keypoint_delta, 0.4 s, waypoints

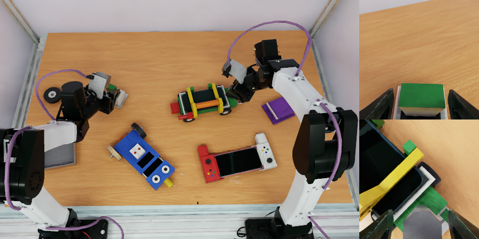R 188 774 452, -42 87 27, 54 1 84, 53. L -236 786 457, 36 48 80, 91 0 -41, 53. Camera 863, 1 92 40, 100 -1 0

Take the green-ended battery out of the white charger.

R500498501504500504499500496 L500499501496499503504499499
